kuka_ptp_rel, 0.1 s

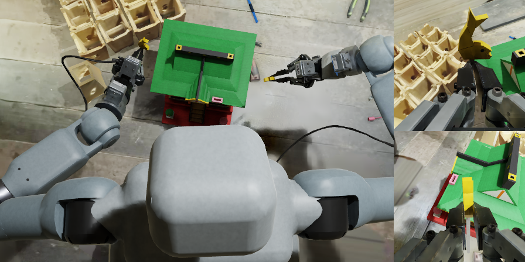R joints -56 24 10 97 24 13 -73, 360 -212 368, 1 79 -62, 97 15 21, 10. L joints 68 -24 6 -130 -47 17 -30, 450 163 391, 84 -29 -45, -41 -89 -19, 4. Camera 13 18 1544, 17 -1 -99, -3 -100 0

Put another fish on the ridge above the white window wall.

R: PTP_REL {A1 2.79, A2 1.06, A3 -1.48, A4 -0.02, A5 2.70, A6 -3.63, A7 0.97}
R: GRIP(0.0)
L: PTP_REL {A1 -1.36, A2 -5.81, A3 1.82, A4 -0.45, A5 1.65, A6 1.85, A7 -4.02}
L: GRIP(0.0)
